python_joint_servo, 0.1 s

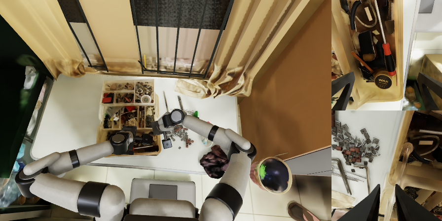R joints -59 26 -71 -96 -54 -41 -64, 403 26 172, 17 4 -99, -31 95 -1, 21. L joints -55 72 -75 -140 -7 58 -57, 307 180 204, 1 0 -100, -100 0 -1, 89. Camera 63 1 1220, 39 1 -92, 6 -100 1
right.servo_j([-1.030, 0.455, -1.244, -1.675, -0.945, -0.721, -1.118])
right.gripper.move(0.021)
left.servo_j([-0.953, 1.259, -1.311, -2.452, -0.125, 1.004, -0.998])
left.gripper.move(0.089)

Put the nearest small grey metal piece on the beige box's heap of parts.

right.servo_j([-1.021, 0.547, -1.266, -1.687, -1.099, -0.933, -0.940])
right.gripper.move(0.023)
left.servo_j([-0.951, 1.256, -1.316, -2.455, -0.127, 1.012, -0.993])
